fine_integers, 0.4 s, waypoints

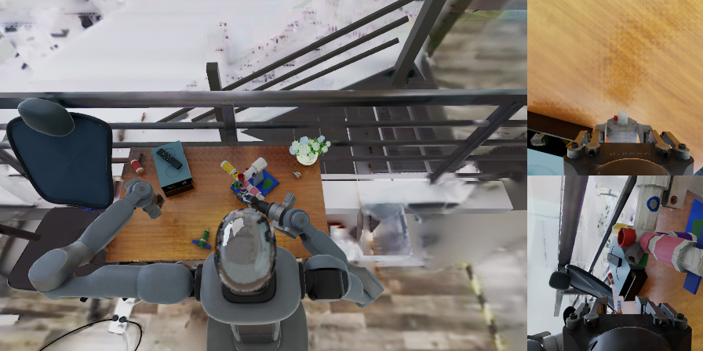R 383 66 209, 52 78 -34, -12 -33 -94, 39. L 400 436 78, 25 12 -96, -57 82 -5, 42. Camera -157 -35 1370, 48 -1 -88, -2 -100 0
38273,6570,20926,-18840,4903,-4475,3866,40009,43608,7779,-8702,27251,541,4199

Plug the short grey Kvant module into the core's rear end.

38611,1361,22164,-19800,281,-7643,3800,45480,31147,17136,-4819,26685,-1240,0
